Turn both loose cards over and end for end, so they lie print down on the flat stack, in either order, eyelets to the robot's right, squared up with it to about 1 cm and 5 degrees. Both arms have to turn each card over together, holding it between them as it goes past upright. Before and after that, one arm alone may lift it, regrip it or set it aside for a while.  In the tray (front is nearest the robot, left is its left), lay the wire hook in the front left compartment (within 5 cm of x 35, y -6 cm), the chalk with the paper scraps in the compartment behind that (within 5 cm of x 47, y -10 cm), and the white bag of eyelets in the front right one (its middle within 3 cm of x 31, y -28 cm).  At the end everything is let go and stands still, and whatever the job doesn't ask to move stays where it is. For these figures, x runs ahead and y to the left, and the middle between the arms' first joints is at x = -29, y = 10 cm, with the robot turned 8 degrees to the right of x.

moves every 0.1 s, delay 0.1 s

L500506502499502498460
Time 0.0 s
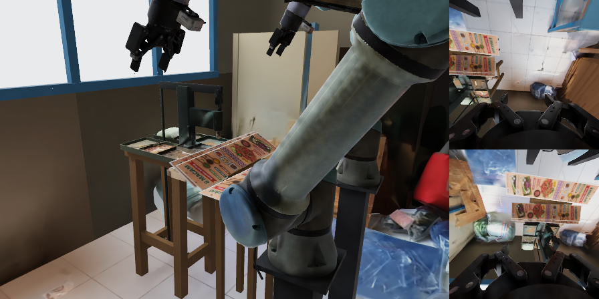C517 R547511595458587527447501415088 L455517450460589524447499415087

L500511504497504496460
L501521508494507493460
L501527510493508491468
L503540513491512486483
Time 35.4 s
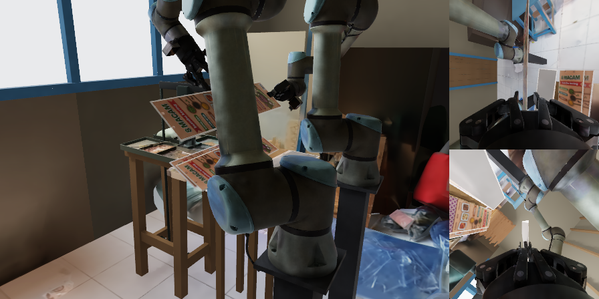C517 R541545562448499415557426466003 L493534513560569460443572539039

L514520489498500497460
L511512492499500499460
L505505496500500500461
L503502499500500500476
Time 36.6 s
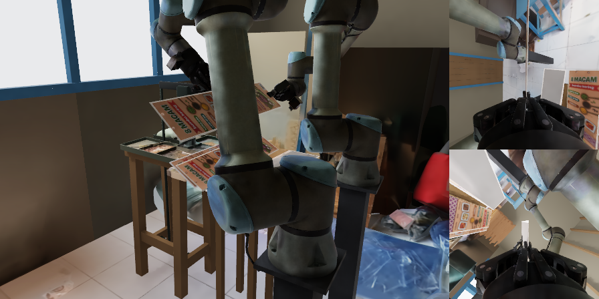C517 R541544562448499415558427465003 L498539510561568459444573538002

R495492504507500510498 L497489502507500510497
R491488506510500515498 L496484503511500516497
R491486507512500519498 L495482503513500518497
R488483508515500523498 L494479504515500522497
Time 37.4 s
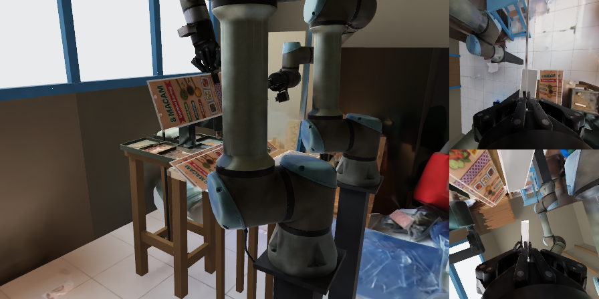C517 R534534567447502415582476449003 L494526513520597487420524555002

R487481508516500525498 L496480503517500525497
R488482509516500525498 L496481503516500524497
R488482508516500524498 L496482504517500525497
R487482509517500524498 L495482504517500524497
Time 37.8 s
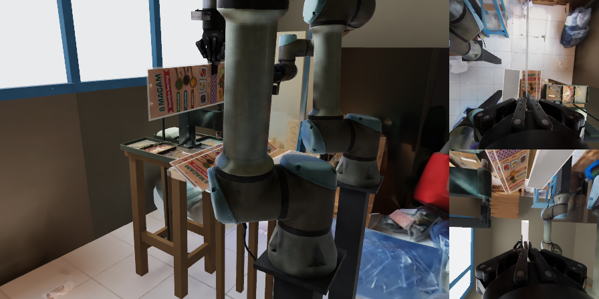C517 R529527571447503415584514448003 L492519514488599508418486556002

R487482509516500524498 L495483504517500525497
R487482509516499525498 L495484504517500524497
R488482509516499525498 L495485504517500524497
R488483508515500523498 L495487504516500523497
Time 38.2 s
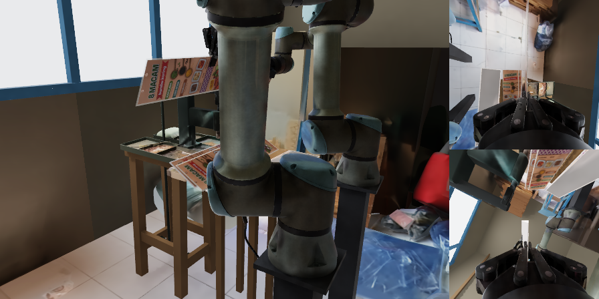C517 R525520574446504416574550455003 L490513515459587528428450549002

R489485507514500521498 L495488504514500522497
R491488506512500517498 L496491503511500517497
R492490505510500514498 L497492503510500514497
R495494504506500509498 L498495502507500509497
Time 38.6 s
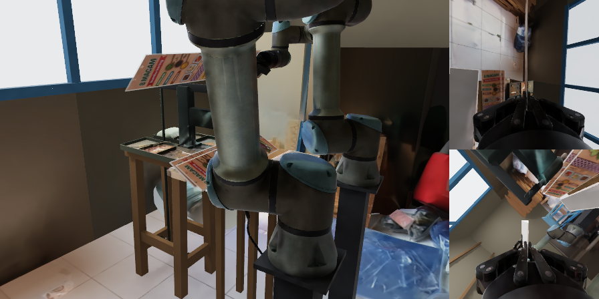C517 R522515576445505417560572465003 L488510516440569540443428539002

R496496503504500506498 L499497502505500506497
R498499501502500503498
hold
hold
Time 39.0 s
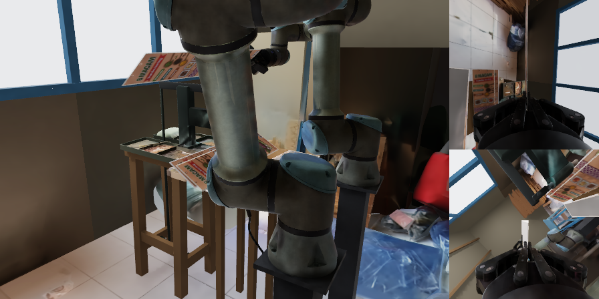C517 R521514577444505417556576467003 L488509517436564543447423536002

hold
hold
R500500500500500500538
R500500501500500500538
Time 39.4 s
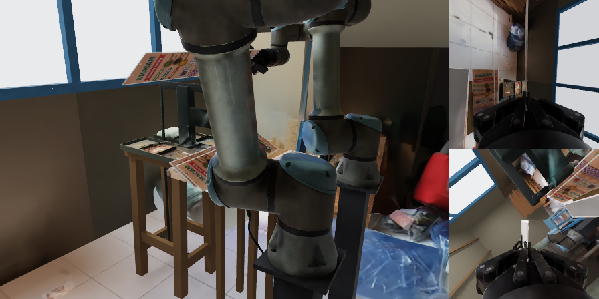C517 R521514577444505417556576467004 L488509517436564543447423536002

R504499507500500500537
R507499513500500500523
R516498527499500499511
R523498536
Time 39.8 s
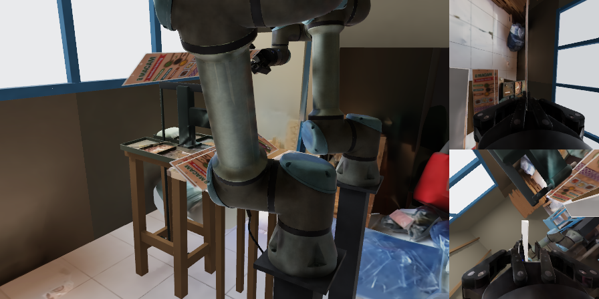C517 R523514580445505417556576468040 L488509517437564543447423536002

R530497536496502492500 L499499499500502500497
R533498528493503486500 L497499498500503500497
R530498515489505480500 L493497496500507500497
R526498507489505479500 L490497494500510500497
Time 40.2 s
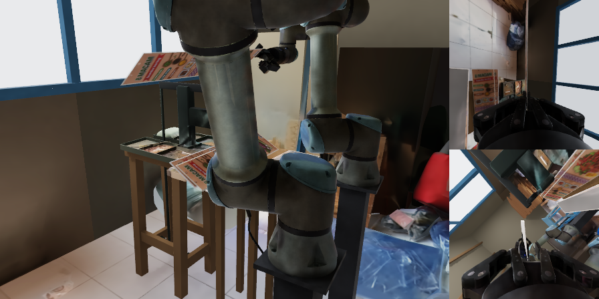C517 R535513591443506418565564460040 L487509517438564546448423538002

R520498499488506478500 L486495492500515500497
R519499497489505478500 L484495491500518500497
R517499495488506479500 L480494489500523500497
R517500494488506479500 L479494488499526501497
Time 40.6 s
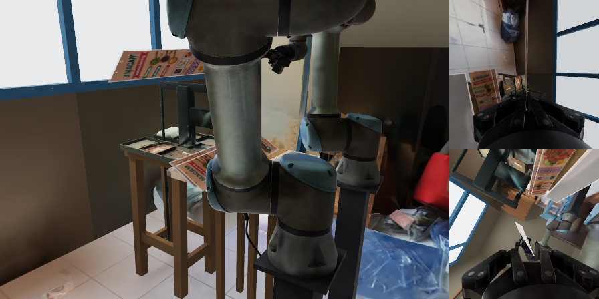C517 R542512590440511421576537447040 L482507514450564558457424548002

R516501494487507479500 L477493487500531501497
R515501493488506479500 L477494488500534501497
R515501494488507479500 L477493489500536500497
R514502493487507480500 L479494490500535500497
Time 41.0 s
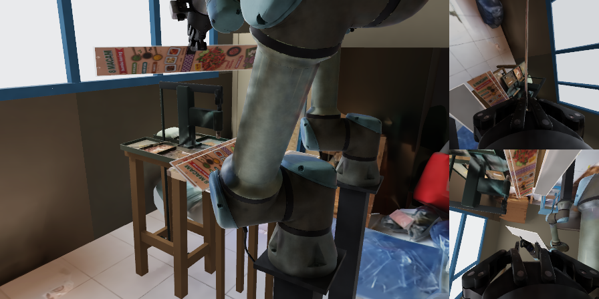C517 R547513588437514424578507437040 L473505509478564573482423562002

R514503493487508480500 L482496492500535500497
R513503493487507480500 L484498493500536500497
R513503493487508480500 L488499495500536500497
R512503493486508480500 L490499495500536500497
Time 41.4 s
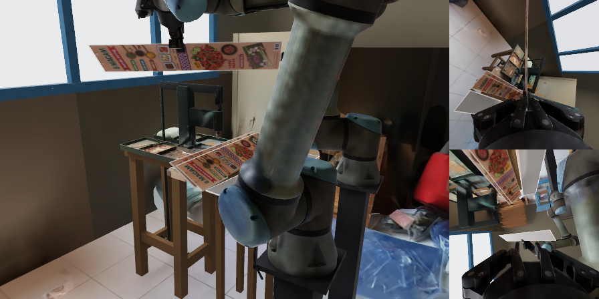C517 R552513585434518427569477432040 L468503506513564575511424564002

R512504492486509480500 L494501497500536500497
R511504493486508480500 L496502498500536500497
R510506492486509481500 L500504500501536500497
R509506492486509481500 L503504501501536500497
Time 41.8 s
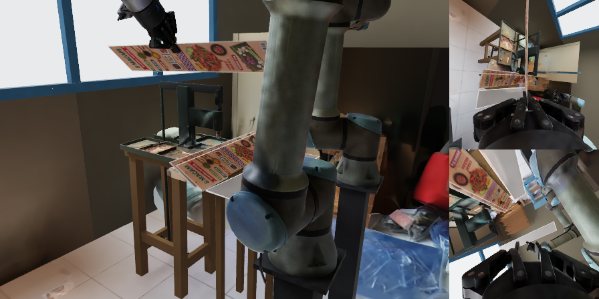C517 R556515582431522431552449432040 L467504506546564562538423552002

R503508486487509482500 L507506502500536500497
R498509483487509482500 L510507503500536500497
R485512476491506488500 L514510504500536500497
R477512474495504494500 L517510504500536500497
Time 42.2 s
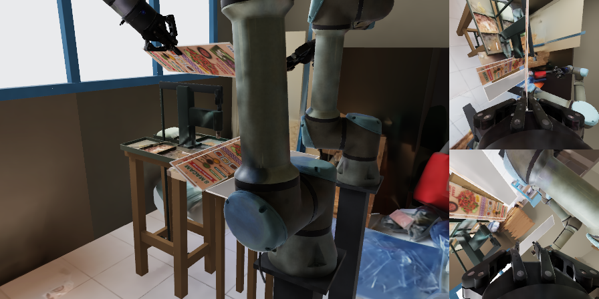C517 R556518576429526434532429437040 L470506506568564535557423529002

R477510478 L522512505500537500497
R485506486 L524512505500537500497
R494503495 L528514505500536500497
R497501498 L530514505500535500497
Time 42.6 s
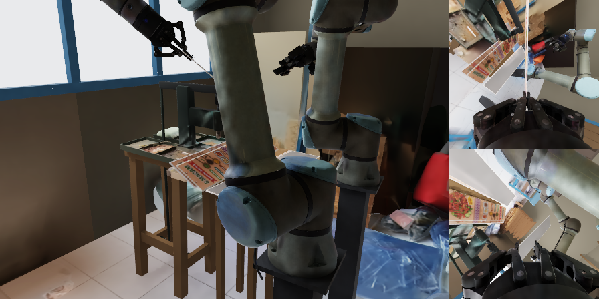C517 R549521569429526435531428438040 L479511508577564500564423501002

L531515505500532500497
L530513505500530500497
L528512504500525500497
L525511503500522500497
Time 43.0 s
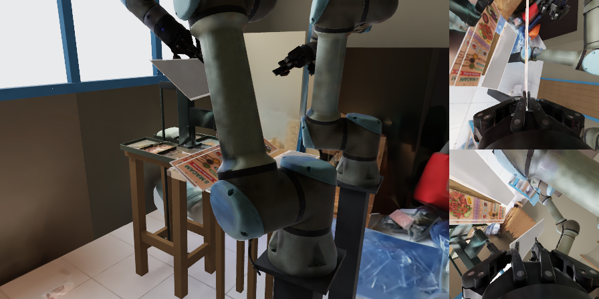C517 R549521569429526435531428438040 L490516510571564471560424476002

L520509502500517500497
L517508502500514500497
L512506501499509499497
L508505500499506499497
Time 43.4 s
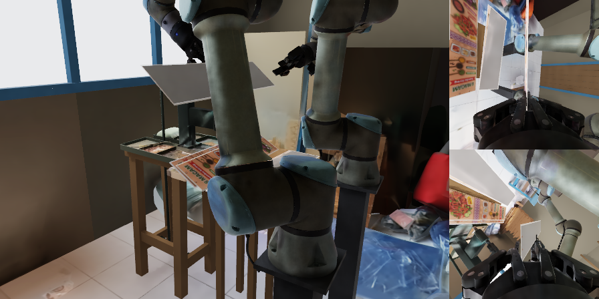C517 R549521569429526435531428438040 L497518510564565459554424465002

L503502500499503500497
hold
hold
hold
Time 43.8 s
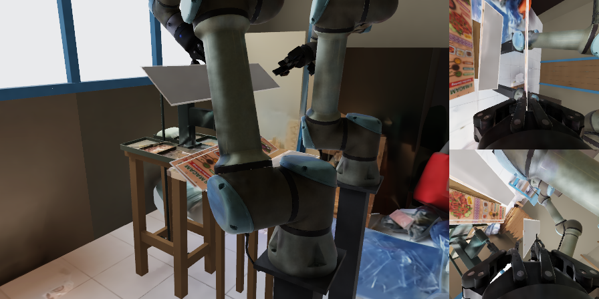C517 R549521569429526435531428438040 L498519510563564457553423464002

hold
R499501499498499501500
R498503498497497502500
R494506495493493505500
R491509493490490508500
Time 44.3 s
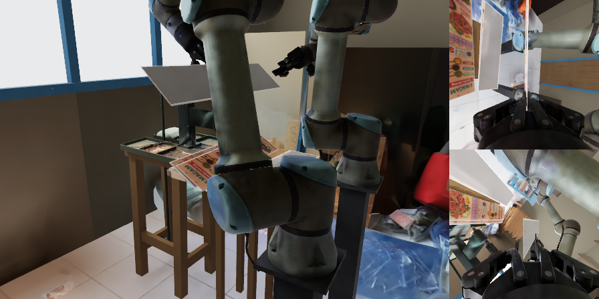C517 R548522569431522432535427441040 L498519510563564457553423464002

R487511489486487511500
R485512487485486511500
R483509481489490508500
R482505477493494505500
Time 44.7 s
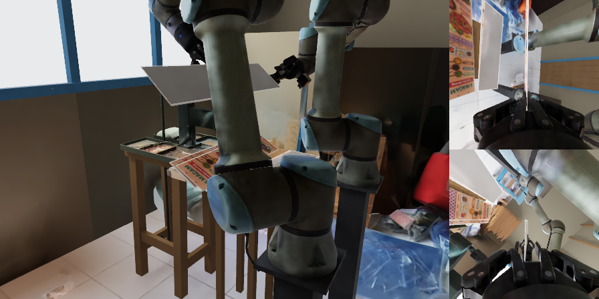C517 R543526564441501419552424461040 L498519510563564457553423464002

R485501479497498502460
R489500485499499501460
R495500493500500500462
R498500496500500500478
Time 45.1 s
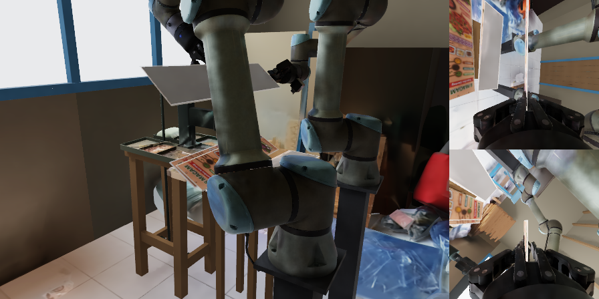C517 R538526558443498418554424464008 L498519510563564457553423464002

R500500499500500500493
hold
hold
hold
L500500500500500500537
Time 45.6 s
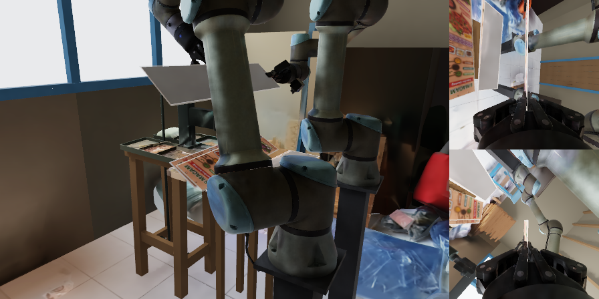C517 R538526558443498418554424464003 L498519510563564457553423464002

L499499500501500500537
L495495504501500500537
L490490507500500500525
L481481512500500500513
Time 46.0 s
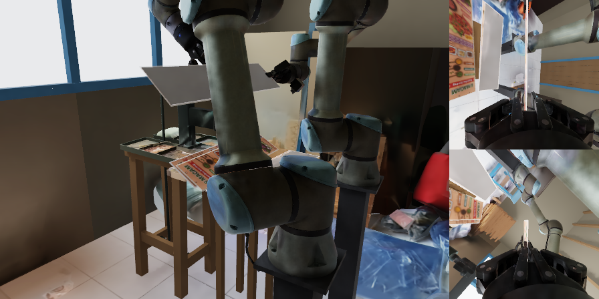C517 R538526558443498418554424464003 L496517512563565457553424464038

L475476515
R502503502499500498498 L478479514
R504507505497500496498 L485486510
R508516511494500492498 L494494504
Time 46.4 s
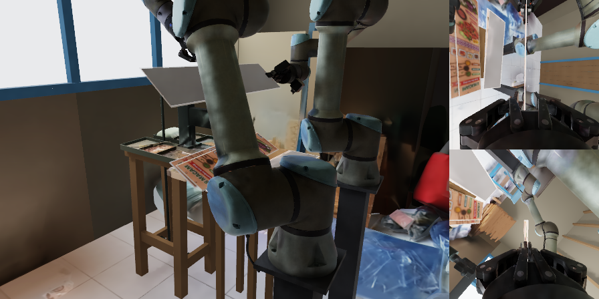C517 R539527559443499418552423464003 L489510517563565457553424464039

R512523517492499488498 L497498501
R518535525489499482498
R522542530486499478498
R527551537484500475498
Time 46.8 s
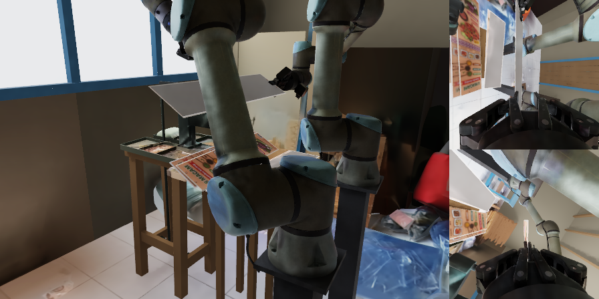C517 R545538567443499418536410476003 L488509517563564457553423464039

R530555540483499475498
R534558543485500478498
R536558544488501482498
R538557546492502488498
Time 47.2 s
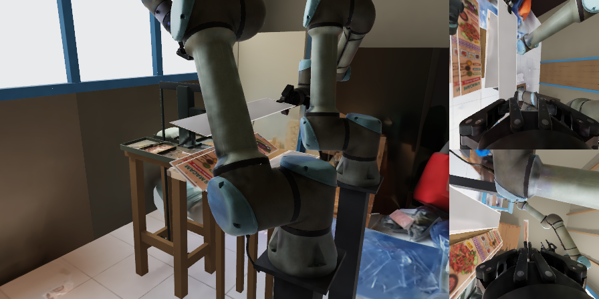C517 R557559582443500418508400494003 L488509517563564457553424464039

R539556546495502492498
R540556545497502496498
R541556543498503498498
R541557534
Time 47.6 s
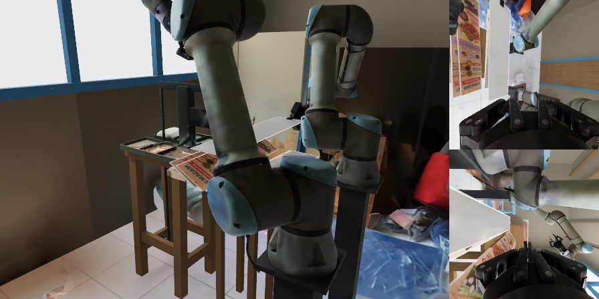C517 R571580598440500420501400499003 L488509517563565457553424464039

R541557525499502499498
R535549507
R529540495
R518525489
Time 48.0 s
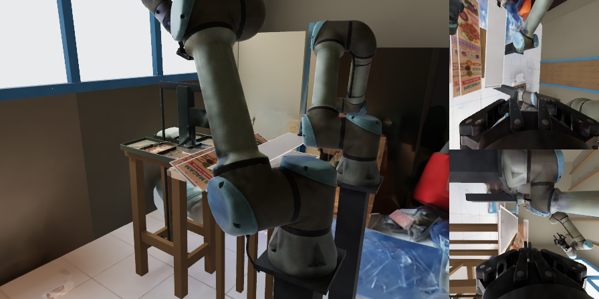C517 R584598603439500421500400500003 L488509517563565457553424464039

R512517492
R505508496
R502504498
hold
